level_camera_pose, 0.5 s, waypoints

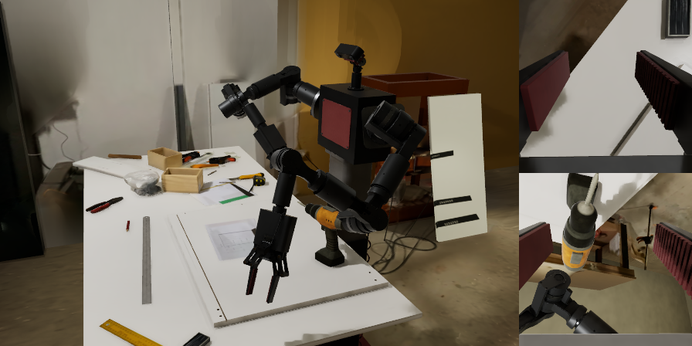R 132 585 1546, 54 74 -41, 60 0 80, 78. L 1 704 1007, -23 91 -36, -84 0 54, 54. Camera 851, 0 34 94, 100 0 0
R533646636554574459560500580078 L500676502477591464416500554054

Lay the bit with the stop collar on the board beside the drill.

R506643674562577484526499597078 L500676502477591464416500554056
